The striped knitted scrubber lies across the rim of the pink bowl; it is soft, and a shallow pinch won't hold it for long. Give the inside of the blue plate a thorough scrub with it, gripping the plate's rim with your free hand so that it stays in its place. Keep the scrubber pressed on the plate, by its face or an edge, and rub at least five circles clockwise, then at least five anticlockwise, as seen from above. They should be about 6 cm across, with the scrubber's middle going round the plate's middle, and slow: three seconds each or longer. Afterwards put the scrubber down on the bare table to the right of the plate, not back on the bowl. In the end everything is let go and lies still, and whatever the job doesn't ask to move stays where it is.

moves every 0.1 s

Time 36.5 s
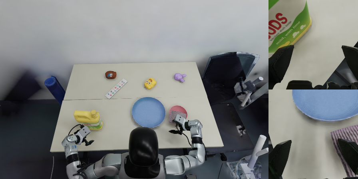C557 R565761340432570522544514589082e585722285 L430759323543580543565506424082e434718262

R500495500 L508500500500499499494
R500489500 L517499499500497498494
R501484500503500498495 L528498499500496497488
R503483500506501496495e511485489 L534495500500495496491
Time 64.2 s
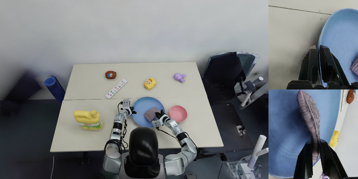C557 R541767366456561566469421552010e578727293 L500773382537564567592463484004e473733309

R483499483
R479498485499497501490
R477498487499497502490
R475498491500497502490
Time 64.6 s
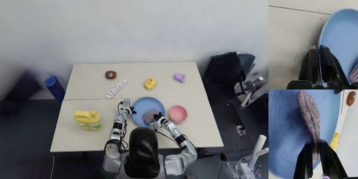C557 R538766363457562566469421553010e578728291 L500773382537564567592463484004e473733309

R473498493500497502490
R472498497500497502490
R472498500500496502490
R473498504500496502490
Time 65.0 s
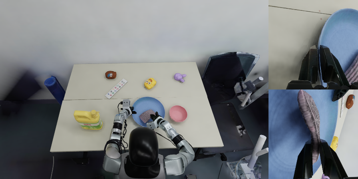C557 R531766363456562566469421554010e575730292 L500773382537564567592463484004e473733309

R475498507500497502490
R480498511
R483499512
R487499514
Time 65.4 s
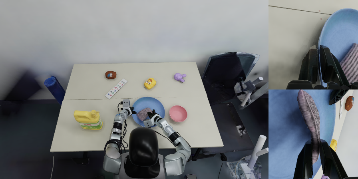C557 R527766367456562565469421554010e571731297 L500773382537564567592463484004e473733309

R489499515501497501490
R494499515
R497499515
R502499515
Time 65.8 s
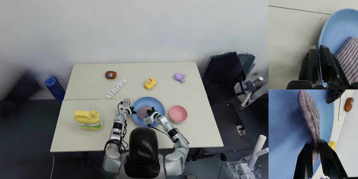C557 R527766372454562564467421552010e568729301 L500773382537564567592463484004e473733309

R505499515
R508499513
R510499509
R512499506
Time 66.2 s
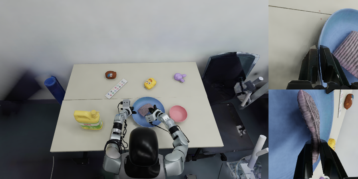C557 R530766376454561564468421552010e568727303 L500773382537564567592463484004e473733309

R515499503
R516499500
R516499498
R515499494
